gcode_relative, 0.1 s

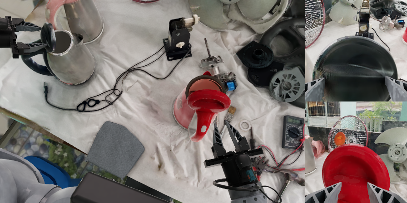R 289 -125 321, 84 52 -13, 52 -85 1, 26. L 395 481 252, 57 -67 -47, -76 -64 0, 60. Camera 97 -5 942, 30 11 -95, 34 -94 0

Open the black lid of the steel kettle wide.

T2 G91 G1 X-0.9 Y1.7 Z0.8 A0.2 B0.4 C0.0 S57.4
